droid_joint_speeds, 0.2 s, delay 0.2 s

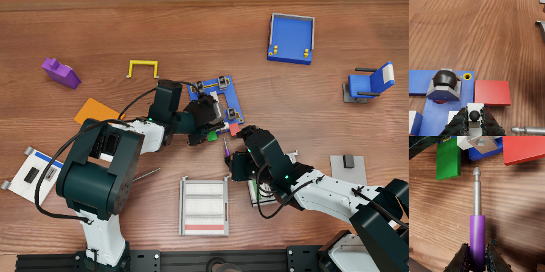R joints 37 88 26 11 -10 37, 248 -30 31, 39 51 -77, 15 -86 -49, 10. L joints -19 115 50 16 49 39, 346 -7 49, 16 -85 -50, -98 -20 2, 8. Camera 18 46 899, 33 -1 -95, -3 -100 0

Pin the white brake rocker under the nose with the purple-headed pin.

[0.00, 0.00, 0.00, 0.00, 0.00, 0.00, 1.00, -0.03, 0.01, 0.00, 0.02, -0.03, -0.02, 1.00]
